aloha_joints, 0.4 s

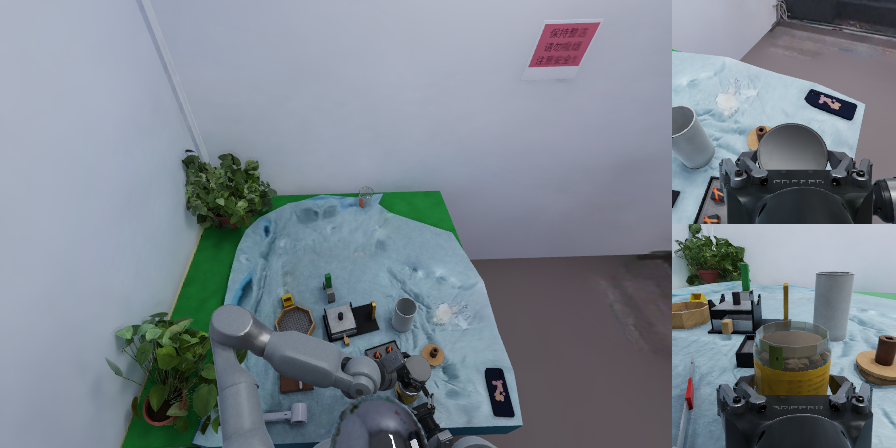R joints -107 37 -2 111 22 25 26, 302 -199 49, 92 28 -28, 29 -96 -1, 84. L joints -22 -69 73 -126 -114 25 -44, 295 -201 254, 27 -66 -70, -93 -37 0, 82. Camera -54 47 1345, 67 -1 -75, -5 -100 -2
[-0.391, -1.203, 1.267, -2.201, -1.984, 0.431, -0.773, 0.81, -1.874, 0.652, -0.028, 1.942, 0.380, 0.439, 0.461, 0.82]

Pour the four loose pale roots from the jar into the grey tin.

[-0.391, -1.203, 1.267, -2.201, -1.984, 0.431, -0.773, 0.40, -1.864, 0.661, -0.033, 1.929, 0.376, 0.444, 0.452, 0.41]
